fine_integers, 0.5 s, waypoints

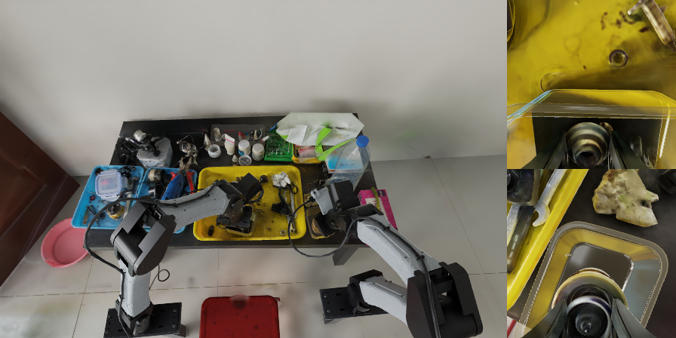R 236 -245 63, 38 17 -91, 42 -91 0, 30. L 270 27 26, 13 -3 -99, -27 -96 -1, 29. Camera -113 -20 925, 55 -2 -84, -8 -100 -3
23633,-24472,6346,-29132,-6470,-6425,2993,27012,2723,2615,30932,-4306,2021,2906

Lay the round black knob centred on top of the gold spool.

23593,-24396,6355,-29022,-6701,-6456,2471,27205,2773,2838,30929,-4232,2261,2388
